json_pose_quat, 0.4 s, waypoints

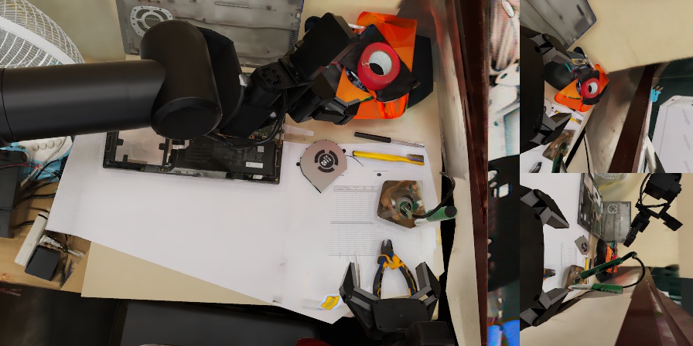R 250 -226 110, 95 15 -27, 16 -99 0, 107. L 499 -102 195, 55 -61 -57, -74 -67 0, 94. Camera 148 29 849, 27 -5 -96, 14 -99 9
{"right": {"position": [0.250, -0.226, 0.110], "rotation": [0.046, -0.795, -0.063, -0.602], "gripper": 0.107}, "left": {"position": [0.499, -0.102, 0.195], "rotation": [0.186, 0.810, -0.362, 0.423], "gripper": 0.094}}

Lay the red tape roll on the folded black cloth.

{"left": {"position": [0.485, -0.086, 0.205], "rotation": [0.187, 0.809, -0.362, 0.424], "gripper": 0.095}}
